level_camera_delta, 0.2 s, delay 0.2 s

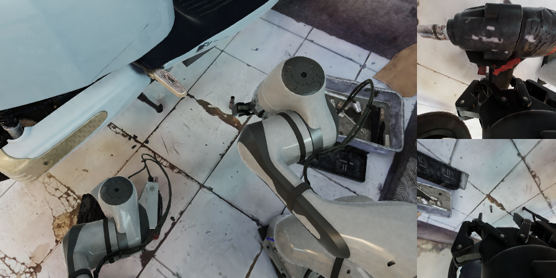R 137 652 371, -5 94 34, -99 -1 -11, 89. L -284 885 99, -24 97 -7, 5 -5 -100, 57. Camera 963, 0 92 40, 100 0 0

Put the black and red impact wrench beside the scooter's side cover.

R455540491492516501500 L519481527507525503460
